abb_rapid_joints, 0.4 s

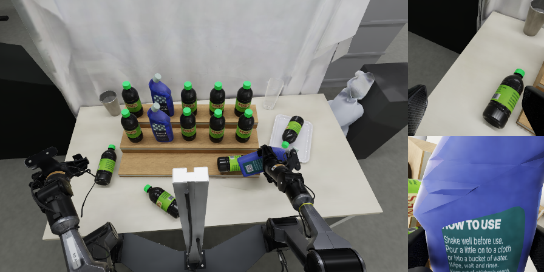R joints -2 54 -20 10 15 60, 253 -290 167, 71 6 -70, -65 -33 -69, 85. L joints 32 42 -38 -4 37 4, 212 417 293, 68 41 -61, 49 -87 -3, 90. Camera -159 -22 976, 56 -4 -83, -6 -100 0
T_ROB_R: MoveAbsJ [-1.5,53.6,-20.1,10.0,15.5,59.7], vmax, fine, tool0;
T_ROB_R: g_MoveTo 85.0;
T_ROB_L: MoveAbsJ [32.5,42.4,-37.6,-3.8,37.4,4.5], vmax, fine, tool0;
T_ROB_L: g_MoveTo 89.8;

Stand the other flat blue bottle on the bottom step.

T_ROB_R: MoveAbsJ [13.8,53.5,-16.8,6.2,-3.1,56.8], vmax, fine, tool0;
T_ROB_R: g_MoveTo 57.3;
T_ROB_L: g_MoveTo 89.4;
